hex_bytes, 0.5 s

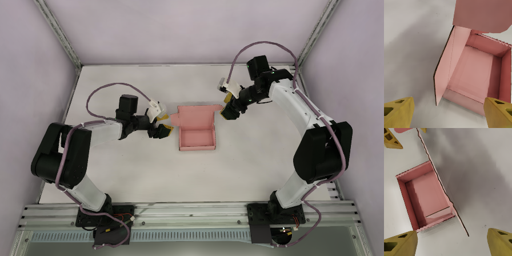R 122 673 469, -62 77 14, 35 11 93, 61. L -95 760 450, 84 48 27, 38 -15 -91, 61. Camera 852, 0 87 49, 100 0 0

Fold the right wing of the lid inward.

7E87ED8987D380E7D45687F18038A781E80B83856F
